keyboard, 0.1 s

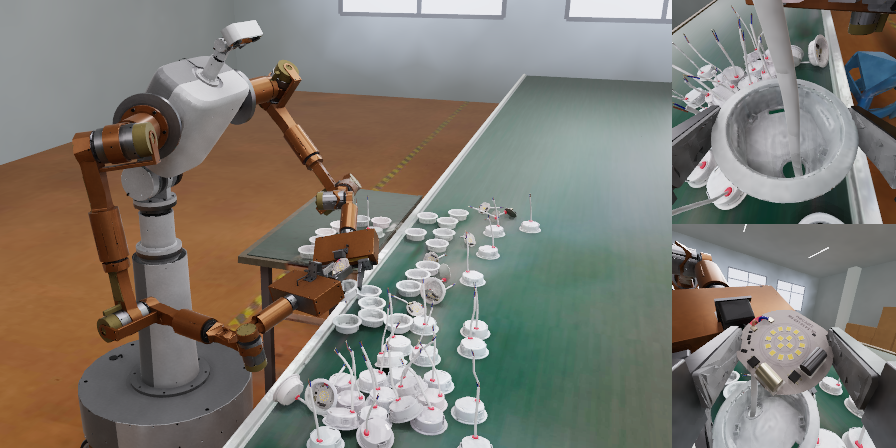R 7 664 1512, 68 -20 70, 69 -13 -71, 48. L 18 719 1534, -7 48 -87, -94 26 22, 71. Camera 874, 0 34 94, 100 0 0

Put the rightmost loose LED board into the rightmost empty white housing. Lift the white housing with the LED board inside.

R> d1 f7 w3 k1 x3 L> x2
